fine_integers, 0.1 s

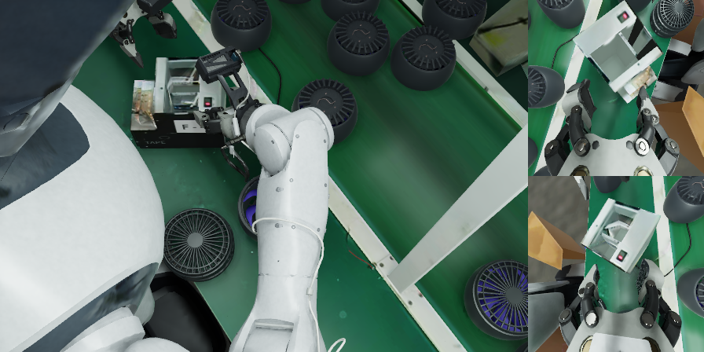R 319 168 161, -11 79 -60, 98 -3 -22, 68. L 298 335 167, 13 -65 -75, -95 -29 9, 73. Camera 92 -301 1025, 24 33 -92, 81 -58 0
31852,16789,16146,-17246,-15039,-6271,6844,29754,33485,16737,20826,-14872,7018,7280

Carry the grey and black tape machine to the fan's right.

31790,17185,15742,-17106,-15223,-6258,6972,29812,33758,16177,20831,-15005,7035,7202
